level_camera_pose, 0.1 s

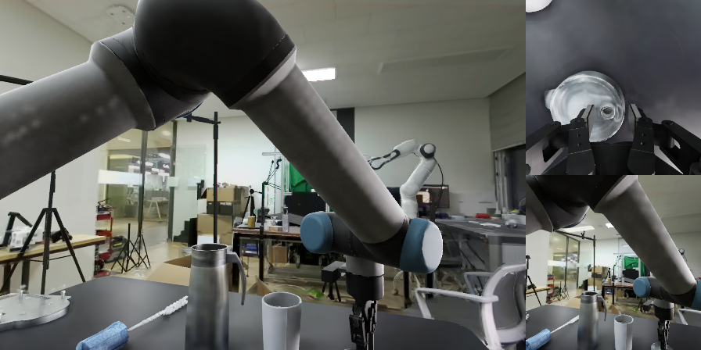R 218 316 562, 0 100 1, 58 0 81, 40. Camera 350, 0 -8 100, 100 -1 0
R555579391500600501558500581040

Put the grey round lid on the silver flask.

R555579391500600501558500581000
